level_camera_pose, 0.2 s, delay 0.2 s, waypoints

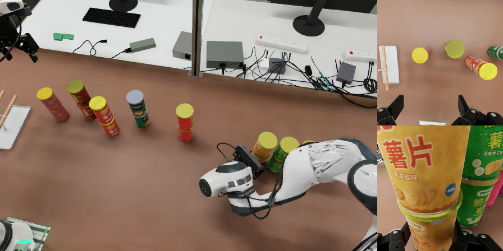R 303 1042 437, 71 47 52, 58 1 -81, 67. L -567 639 630, -1 100 -7, 99 0 -11, 88. Camera 1083, 0 86 50, 100 0 0
R576760359571547552558501419067 L358660408499600493599500489088

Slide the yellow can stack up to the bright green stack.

R578760358571547552559500419027
